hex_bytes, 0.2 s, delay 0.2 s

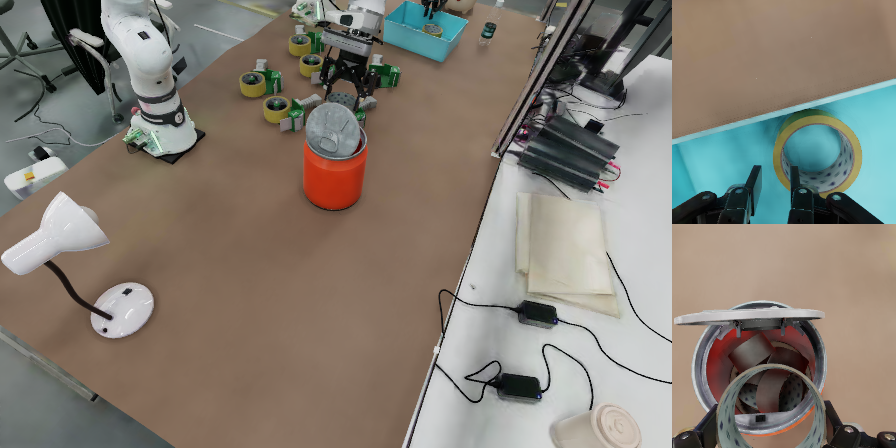R 52 596 818, -20 88 -43, -91 -1 42, 80. L 479 767 1760, 0 100 1, 69 1 -72, 28. Camera 863, 5 81 58, 100 -6 0

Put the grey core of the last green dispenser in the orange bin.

8698008CE8008008005838037FD8F4800800800AE7
